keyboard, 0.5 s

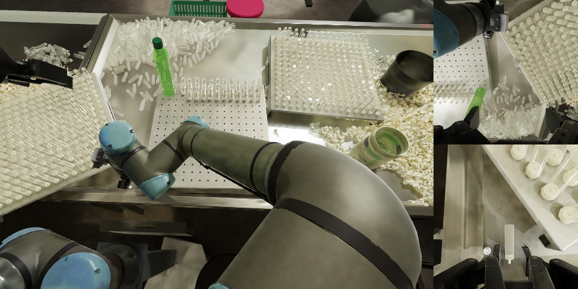R -301 708 220, -27 96 3, 10 0 100, 30. L -347 336 304, 3 88 48, -100 2 4, 87. Camera 747, 1 90 43, 100 -1 0

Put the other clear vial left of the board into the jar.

R> a2 f16
